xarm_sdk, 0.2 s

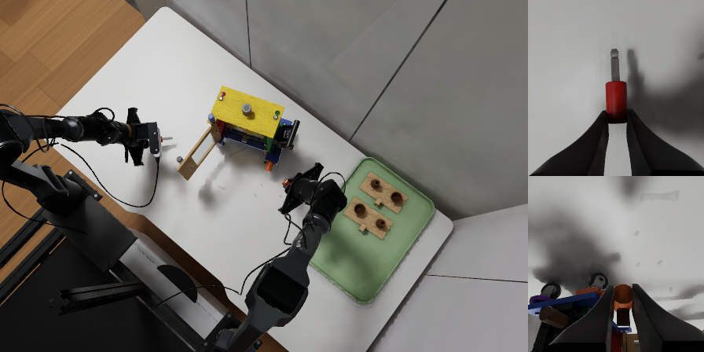R 411 -157 103, -1 46 -89, -100 -1 0, 17. L 262 254 53, 29 -8 -95, -67 -73 -14, 17. Camera 204 -239 1191, 16 14 -98, 64 -77 0
right.set_servo_cartesian([411.3, -157.3, 103.2, -179.9, 27.3, -89.2])
right.set_gripper_position(144)
left.set_servo_cartesian([261.5, 253.6, 53.2, -171.4, -15.2, -45.1])
left.set_gripper_position(146)

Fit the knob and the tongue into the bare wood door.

right.set_servo_cartesian([387.6, -122.9, 119.1, -178.8, 28.3, -88.8])
right.set_gripper_position(0)
left.set_servo_cartesian([256.1, 253.6, 56.5, -174.3, -11.7, -51.8])
left.set_gripper_position(0)
